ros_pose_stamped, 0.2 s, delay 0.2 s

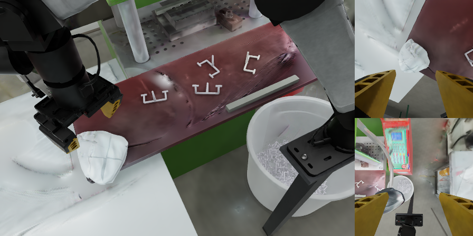R 272 -241 389, 49 2 -87, 1 -100 -1, 94. L 200 610 162, 5 11 -99, 50 -86 -7, 73. Camera -112 535 520, 57 -16 -81, -41 -90 -11
right_pose: {position: {x: 0.2723, y: -0.2411, z: 0.3893}, orientation: {x: -0.968, y: -0.005, z: -0.252, w: 0.007}}
right_gripper: {position: 0.0939}
left_pose: {position: {x: 0.1999, y: 0.6099, z: 0.1622}, orientation: {x: -0.964, y: -0.258, z: -0.037, w: 0.045}}
left_gripper: {position: 0.0731}

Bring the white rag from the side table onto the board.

right_pose: {position: {x: 0.2723, y: -0.2411, z: 0.3895}, orientation: {x: -0.968, y: -0.006, z: -0.253, w: 0.007}}
right_gripper: {position: 0.0940}
left_pose: {position: {x: 0.1969, y: 0.6106, z: 0.1549}, orientation: {x: -0.944, y: -0.327, z: -0.040, w: 0.040}}
left_gripper: {position: 0.0696}
